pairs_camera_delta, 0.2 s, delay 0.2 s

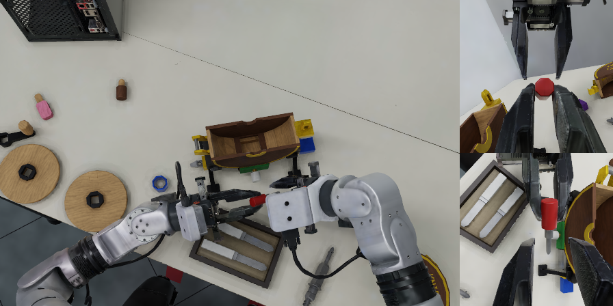R 73 66 781, -59 6 81, -19 -98 -7, 26. L 37 74 794, 97 -20 -15, 22 97 8, 13. Camera 942, 0 -30 -95

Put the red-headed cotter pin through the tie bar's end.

R: position x=+18 y=-2 z=-24 rotation rx=+0.0 ry=+0.0 rz=+0.4 grip=+1 | L: position x=+0 y=+0 z=-1 rotation rx=+0.1 ry=+0.2 rz=-0.1 grip=-13
